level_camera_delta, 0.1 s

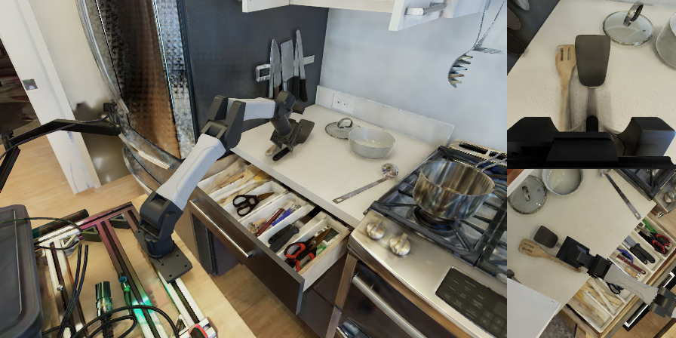R 127 581 991, 37 77 51, 81 0 -58, 48. Camera 601, 0 57 82, 100 1 0

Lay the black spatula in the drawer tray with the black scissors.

R501502500500500500501
